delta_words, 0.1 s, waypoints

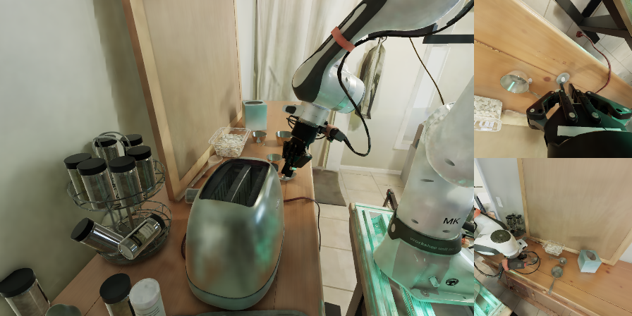R 157 384 671, -33 93 -14, 29 -4 -95, 18. Camera 419, -1 44 90, 100 2 0

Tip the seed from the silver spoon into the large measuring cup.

R left 17 up 7 away 4 tipnear 6 ccw 1 tipright 13 open 1
